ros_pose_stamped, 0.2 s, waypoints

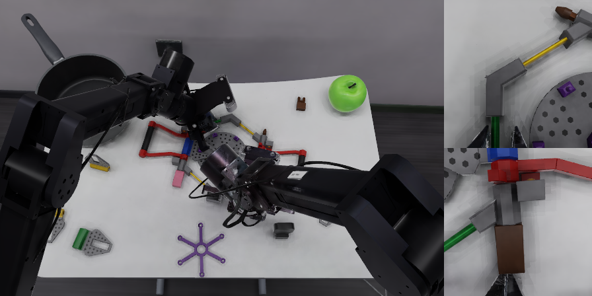R 280 -80 17, 23 -6 -97, -26 -96 0, 0. L 463 -8 15, 16 -57 -81, -96 -28 1, 15. Camera 19 -13 841, 42 -2 -91, 0 -100 2
right_pose: {position: {x: 0.2798, y: -0.0798, z: 0.0168}, orientation: {x: 0.984, y: -0.132, z: 0.119, w: 0.016}}
right_gripper: {position: 0.0000}
left_pose: {position: {x: 0.4635, y: -0.0082, z: 0.0145}, orientation: {x: 0.761, y: -0.570, z: 0.246, w: 0.188}}
left_gripper: {position: 0.0153}

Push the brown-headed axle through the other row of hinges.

right_pose: {position: {x: 0.2782, y: -0.0794, z: 0.0183}, orientation: {x: 0.984, y: -0.133, z: 0.117, w: 0.016}}
right_gripper: {position: 0.0004}
left_pose: {position: {x: 0.4635, y: -0.0084, z: 0.0147}, orientation: {x: 0.761, y: -0.570, z: 0.246, w: 0.188}}
left_gripper: {position: 0.0161}
